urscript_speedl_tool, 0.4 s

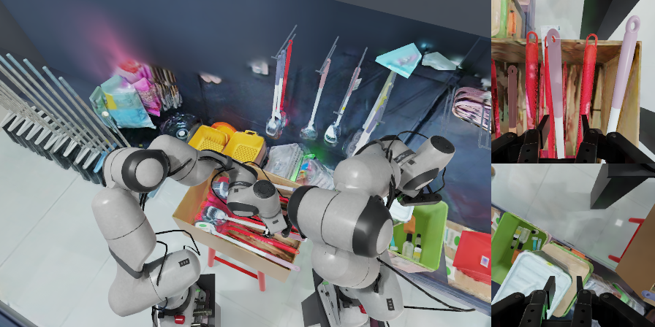R 540 1053 459, 1 100 -4, -100 1 -5, 30. L 88 1207 396, 14 99 -6, -40 0 -92, 43. Camera 1988, -2 86 51, 100 2 0

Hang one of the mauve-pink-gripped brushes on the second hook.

speedl(in_tool([0.000, 0.000, 0.000, 0.00, 0.00, 0.00]), a=5) # right
rq_move(169) # right
speedl(in_tool([0.046, -0.028, 0.062, 0.07, -0.01, -0.04]), a=5) # left
rq_move(150) # left
